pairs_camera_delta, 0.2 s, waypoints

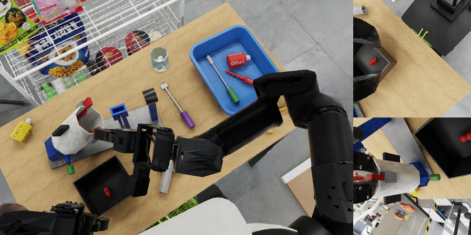R -217 40 939, -74 -13 65, -66 -4 -75, 11. L -226 277 920, 3 20 98, -98 -20 7, 44. Camera 1077, 0 -34 -94

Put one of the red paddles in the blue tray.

R: rotation rx=-0.6 ry=+0.2 rz=-0.1 grip=-11 | L: position x=+1 y=+0 z=+0 rotation rx=+0.0 ry=+0.1 rz=+0.0 grip=+1
